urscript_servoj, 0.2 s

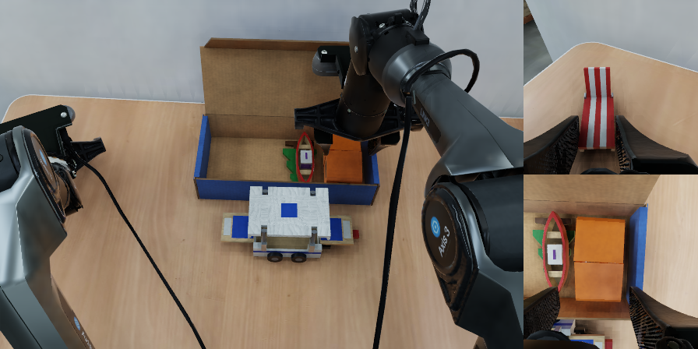R joints 10 109 -85 -2 62 11, 401 -72 102, 17 1 -99, 4 -100 0, 60. L joints 28 119 -50 -3 -30 2, 423 400 19, 72 42 -55, 50 -86 -1, 32. Camera -30 23 655, 56 4 -83, 7 -100 0
servoj([0.1678, 1.9048, -1.4865, -0.0317, 1.0802, 0.1953]) # right
rq_move(102) # right
servoj([0.4837, 2.0768, -0.8768, -0.0454, -0.5317, 0.0369]) # left
rq_move(174) # left

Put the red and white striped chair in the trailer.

servoj([0.1678, 1.9048, -1.4871, -0.0317, 1.0815, 0.1953]) # right
rq_move(103) # right
servoj([0.4795, 2.0876, -0.8785, -0.0500, -0.5407, 0.0368]) # left
rq_move(255) # left
